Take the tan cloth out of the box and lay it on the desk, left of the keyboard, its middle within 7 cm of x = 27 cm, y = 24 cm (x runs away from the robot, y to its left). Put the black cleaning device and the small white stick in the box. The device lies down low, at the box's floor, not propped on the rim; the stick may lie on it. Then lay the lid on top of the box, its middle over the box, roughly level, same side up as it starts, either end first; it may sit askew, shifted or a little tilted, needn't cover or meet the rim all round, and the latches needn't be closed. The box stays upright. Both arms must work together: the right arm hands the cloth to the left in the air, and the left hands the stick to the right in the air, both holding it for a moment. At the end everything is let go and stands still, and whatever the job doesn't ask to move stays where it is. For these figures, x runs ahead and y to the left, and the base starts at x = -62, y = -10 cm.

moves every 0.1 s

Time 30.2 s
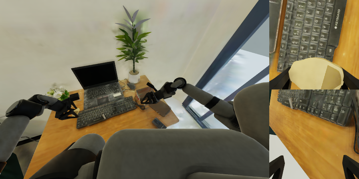C546 R512614330420559489548574547074e602571278 L405618314535593509551489415058e414573222

R513504491503500490500 L472505485495503514500
R511503491502499492500 L477503489496503512500
R511503492502499491500 L476504486496502512500
R512504492503500489500 L471506484494503514500
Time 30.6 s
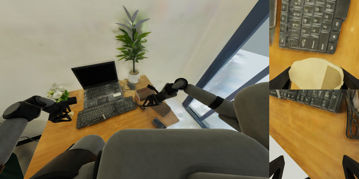C546 R516617326429569489556566550074e604568277 L394620309518598503550494414058e415573221

R510501493502500492500 L475504486495502512500e504505497
R511502494502500492500e508475503 L476505487495502512500e505507498
R512503492503499489500e508470504 L473506487496503513500
R513501496503500490500 L476505489496503511500
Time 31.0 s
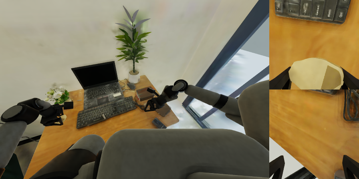C546 R519619321438578489563558552074e606561277 L384623304501600497548497413058e416575220

R511498500504500492500 L478514489496502509500
R511502495503500491500 L477522491497502510500e505509499
R510503491502500491500e503473503 L478526490497502509500e507512500
R512502491503500490500e502463506 L487529494500500504500
